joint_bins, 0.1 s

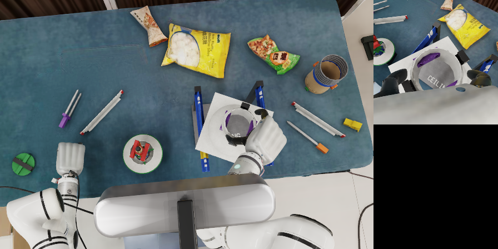R joints 149 -59 -11 -119 104 80 -4, 364 -169 317, 54 36 -76, 56 -83 0, 92, tips -2 78 138, -10 159 146, -18 69 92, -34 75 80, -50 77 69. L joints -61 -100 44 -89 19 98 26, 382 356 22, 16 13 -98, 96 -24 12, 24, tips -2 98 117, 17 122 145, 21 69 88, 37 74 78, 53 78 69. Camera 199 -6 1119, 22 -3 -97, -11 -99 0

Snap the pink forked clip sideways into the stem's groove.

128 128 128 128 128 128 128 232 128 128 128 128 128 128 128 128 128 128 128 128 128 128 128 123 121 123 128 115 131 144 76 128 128 128 128 128 128 128 128 128 128 128 128 128 128 128
